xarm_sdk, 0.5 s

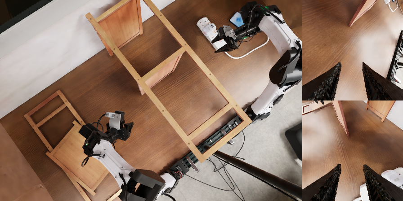R 390 -307 135, 25 71 -66, 91 -41 -10, 48. L 344 261 94, 7 -65 -76, -68 -59 43, 51. Camera 293 165 950, 8 -7 -99, -59 -80 1
right.set_servo_cartesian([389.8, -307.4, 134.6, -171.1, -48.2, 59.1])
right.set_gripper_position(438)
left.set_servo_cartesian([343.9, 260.8, 94.0, 150.2, -29.0, -33.9])
left.set_gripper_position(460)

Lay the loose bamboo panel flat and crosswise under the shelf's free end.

right.set_servo_cartesian([415.3, -227.2, 140.3, -173.7, -61.7, 72.1])
left.set_servo_cartesian([326.1, 301.2, 112.2, 157.3, -21.5, -24.0])
left.set_gripper_position(470)
